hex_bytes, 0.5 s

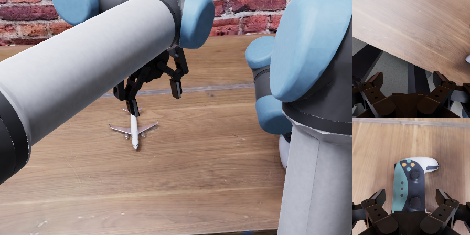R 314 773 736, 49 87 8, 16 0 -99, 85. L -38 569 613, 15 96 -23, 83 1 55, 85. Camera 845, 0 70 71, 100 0 0

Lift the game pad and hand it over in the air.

7D77F58208008008000007F090883D7907A16A8004
